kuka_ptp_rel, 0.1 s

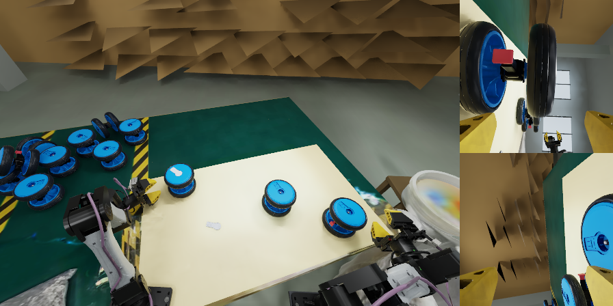R joints -73 64 33 1 -72 63, 226 -506 224, 99 3 -15, -15 2 -99, 72. L joints 31 123 41 77 80 -89, 391 356 101, 65 -76 -2, 6 3 100, 72. Camera -71 19 842, 68 1 -73, 3 -100 2

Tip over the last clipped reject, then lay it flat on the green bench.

L: PTP_REL {A1 0.04, A2 -0.04, A3 -0.02, A4 -0.03, A5 0.08, A6 0.03}
L: GRIP(71.6)
